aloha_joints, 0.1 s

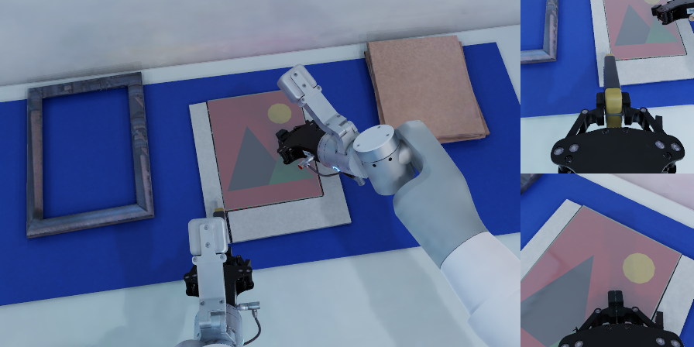R joints 52 7 -46 -45 27 33 16, 666 -11 23, 59 46 -66, 62 -78 1, 0. L joints -1 15 34 -128 -51 50 63, 426 106 117, 81 -2 -58, 1 -100 5, 19. Camera 88 77 1013, 46 -4 -89, -8 -100 0
[-0.010, 0.255, 0.587, -2.233, -0.883, 0.871, 1.103, 0.27, 0.905, 0.120, -0.811, -0.778, 0.474, 0.573, 0.274, 0.00]

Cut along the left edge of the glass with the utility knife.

[0.031, 0.281, 0.583, -2.272, -0.875, 0.859, 1.088, 0.00, 0.906, 0.119, -0.812, -0.776, 0.474, 0.578, 0.275, 0.01]
